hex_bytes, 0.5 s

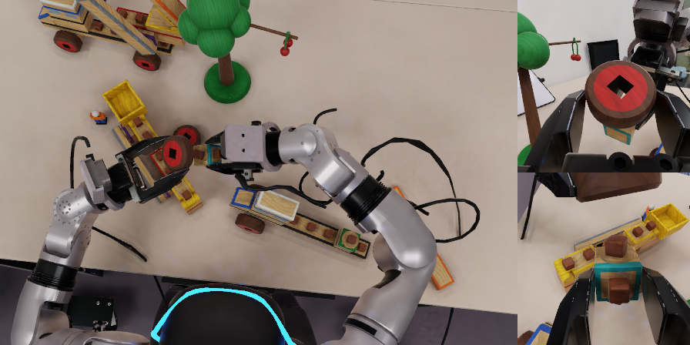R -72 764 241, -87 49 7, -4 -20 98, 31. L -128 721 225, 88 -24 42, 43 3 -90, 51. Camera 917, 0 96 27, 100 0 0

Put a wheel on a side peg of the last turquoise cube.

7F97FF7FA7F67F5805FFF7FF8017FA808803808DF4
